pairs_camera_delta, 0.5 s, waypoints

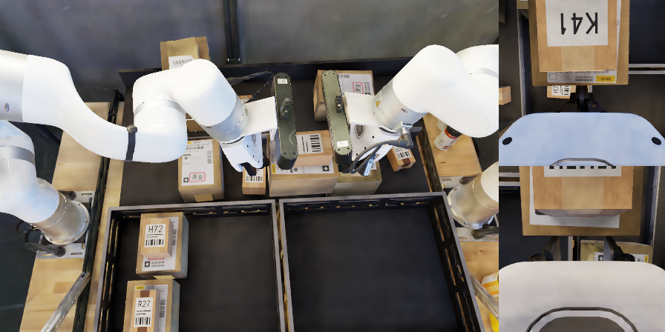R 195 -20 795, -28 43 86, -6 -90 43, 49. L 23 -8 793, 35 39 85, 4 90 -43, 0. Camera 988, -2 -43 -90

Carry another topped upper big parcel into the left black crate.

R: position x=-54 y=+83 z=-43 rotation rx=+0.4 ry=-0.3 rz=-0.4 grip=-1 | L: position x=-47 y=+79 z=-43 rotation rx=-0.2 ry=-1.7 rz=+1.5
